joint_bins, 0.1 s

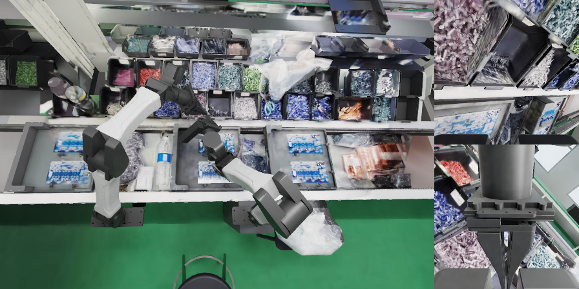R joints 39 90 36 43 21 -39, 384 -77 243, 94 30 -18, 34 -66 67, 1. L joints -27 127 113 -45 32 -60, 401 -64 247, 15 -67 -73, 35 -66 67, 1. Camera 36 -67 956, 31 -6 -95, -1 -100 6

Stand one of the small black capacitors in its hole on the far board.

128 128 128 128 128 128 0 128 128 128 127 127 128 82
